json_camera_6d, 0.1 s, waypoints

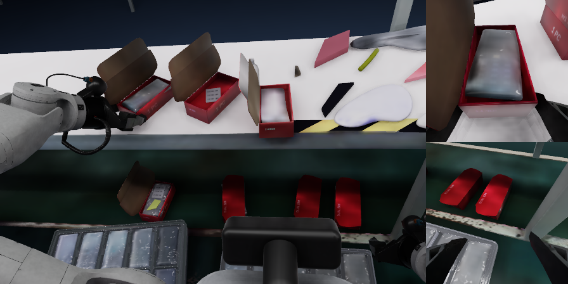R 423 227 871, 0 -1 100, 98 -19 0, 82. L -202 -72 902, 55 -5 83, 79 37 -49, 81. Camera 1006, -13 -69 -71
{"right": {"position": [0.423, 0.227, 0.871], "rotation": [-0.186, -0.982, -0.011, 0.983, -0.186, -0.004], "gripper": 0.082}, "left": {"position": [-0.202, -0.072, 0.902], "rotation": [0.285, -0.927, -0.244, 0.786, 0.372, -0.494], "gripper": 0.081}}

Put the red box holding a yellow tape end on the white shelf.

{"right": {"position": [0.423, 0.227, 0.871], "rotation": [-0.186, -0.982, -0.012, 0.982, -0.186, -0.004], "gripper": 0.082}, "left": {"position": [-0.222, -0.068, 0.871], "rotation": [0.289, -0.930, -0.227, 0.790, 0.365, -0.493], "gripper": 0.082}}
